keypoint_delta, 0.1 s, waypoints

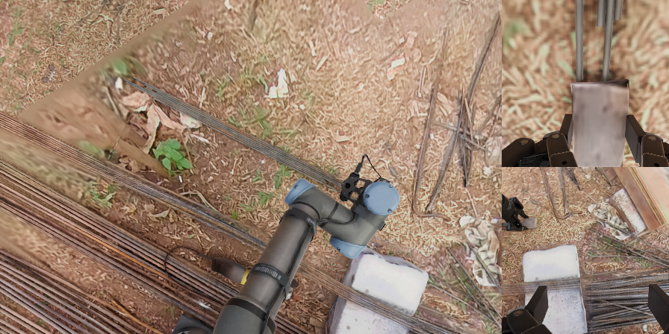R 406 542 -478, 21 88 42, 89 0 -46, 88. L 300 1032 -88, 21 97 -11, 45 0 89, 49. Camera 1059, -8 100 2, 100 8 0

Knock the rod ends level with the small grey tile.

L438500532475502467510502539
